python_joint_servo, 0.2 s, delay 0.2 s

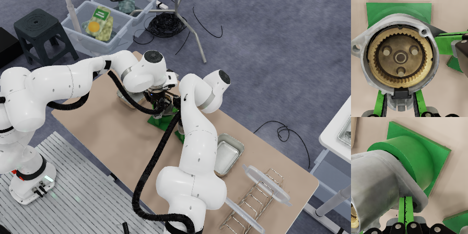R joints 23 48 8 -61 31 106 -9, 610 62 93, -29 51 -81, 39 -71 -59, 0. L joints -67 17 42 -104 -10 118 -29, 545 112 130, 0 1 -100, 15 -99 -1, 34. Camera -37 -475 1303, 42 35 -83, 64 -77 0
right.servo_j([0.407, 0.841, 0.142, -1.071, 0.533, 1.846, -0.150])
right.gripper.move(0.000)
left.servo_j([-1.168, 0.298, 0.737, -1.813, -0.183, 2.055, -0.499])
left.gripper.move(0.034)

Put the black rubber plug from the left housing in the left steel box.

right.servo_j([0.409, 0.846, 0.141, -1.078, 0.532, 1.857, -0.157])
left.servo_j([-1.167, 0.300, 0.733, -1.820, -0.186, 2.072, -0.497])
left.gripper.move(0.000)
